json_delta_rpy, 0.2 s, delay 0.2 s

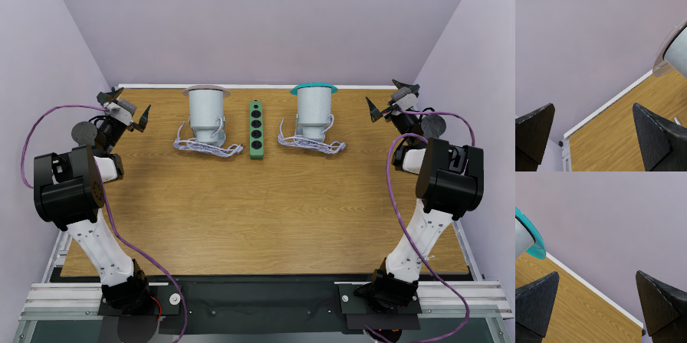R 533 -354 220, 84 48 26, 29 -80 53, 82. L 509 358 209, 87 -44 23, -27 -81 -53, 82. Camera -140 16 854, 53 -1 -85, -1 -100 1

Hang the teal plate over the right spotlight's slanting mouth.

{"done": true}
